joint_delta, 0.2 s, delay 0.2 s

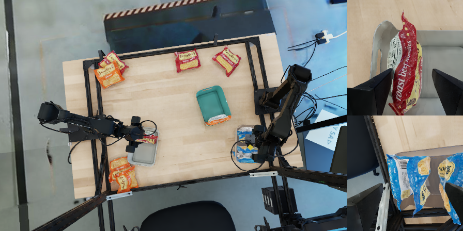R joints 59 74 60 -57 5 76, -231 -302 164, -23 24 -94, 91 -28 -30, 79. L joints -20 60 30 -27 -1 -4, -93 217 90, -18 -50 -85, -95 30 3, 50. Camera -209 74 1448, 15 -2 -99, -15 -99 0

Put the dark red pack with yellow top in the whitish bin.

R500500500500500500501 L494484556427497498503
